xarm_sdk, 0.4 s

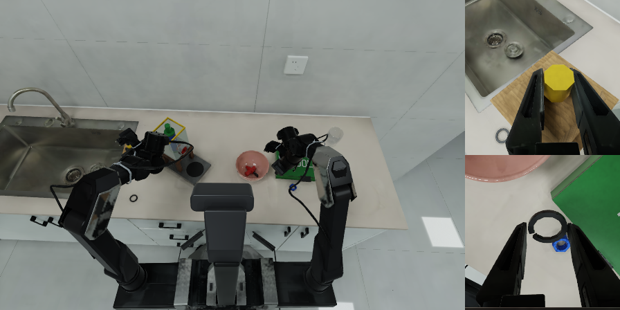R 372 -219 110, 14 12 -98, 68 -73 1, 32. L 382 347 256, 62 68 -40, 74 -67 0, 22. Camera -95 -14 981, 52 -1 -85, 0 -100 1
right.set_servo_cartesian([371.6, -219.0, 109.9, 179.6, -11.0, 43.2])
right.set_gripper_position(256)
left.set_servo_cartesian([382.3, 346.8, 255.6, -179.4, -66.1, 47.1])
left.set_gripper_position(177)

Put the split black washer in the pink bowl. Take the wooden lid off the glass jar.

right.set_servo_cartesian([385.7, -170.6, 117.4, 179.6, -13.2, 48.8])
right.set_gripper_position(0)
left.set_servo_cartesian([388.4, 361.9, 205.6, -179.6, -67.3, 52.5])
left.set_gripper_position(0)
